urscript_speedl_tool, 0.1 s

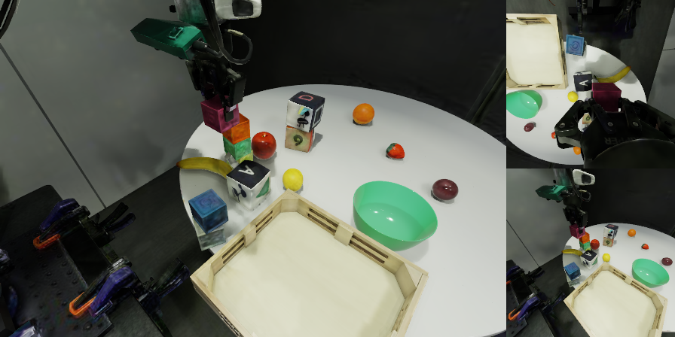R -72 249 459, 2 100 3, -73 -1 69, 49. Camera 474, -1 66 75, 100 2 0

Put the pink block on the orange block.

speedl(in_tool([-0.151, 0.101, 0.047, -0.03, 0.01, -0.01]), a=5)
rq_move(231)
